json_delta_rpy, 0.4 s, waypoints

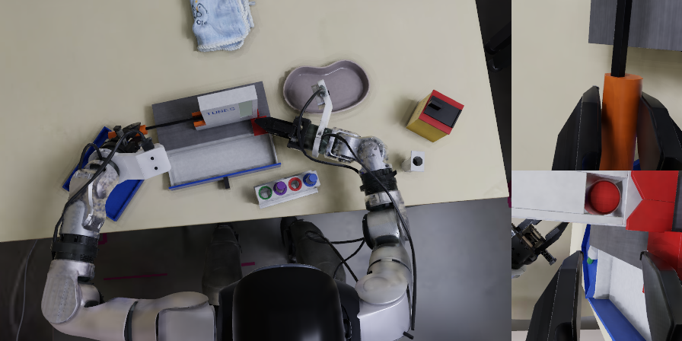R 332 4 71, 37 92 -15, 10 -20 -97, 28. L 334 241 74, 69 -28 -66, -71 -10 -70, 18. Camera 114 31 921, 15 -1 -99, -7 -100 0

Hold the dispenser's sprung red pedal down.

{"right": {"position": {"x": -1.9, "y": 2.8, "z": -3.9}, "rotation": {"roll": -1.3, "pitch": 0.3, "yaw": 0.5}}, "left": {"position": {"x": 3.2, "y": -25.2, "z": 0.0}, "rotation": {"roll": -0.1, "pitch": -0.2, "yaw": -0.5}, "grip": 0.00}}
